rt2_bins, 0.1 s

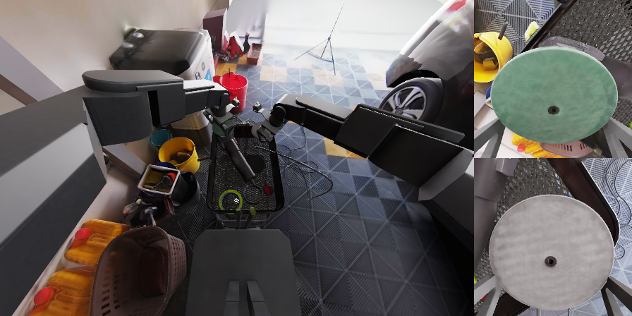R 636 -105 142, 13 16 -98, 78 -63 0, 95. L 671 106 138, -4 7 -100, -72 -70 -2, 96. Base. Camera 218 25 656, 50 1 -87, 0 -100 -1

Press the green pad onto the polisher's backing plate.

0 128 128 128 128 128 128 39 128 128 128 128 127 128 0 128 128 128
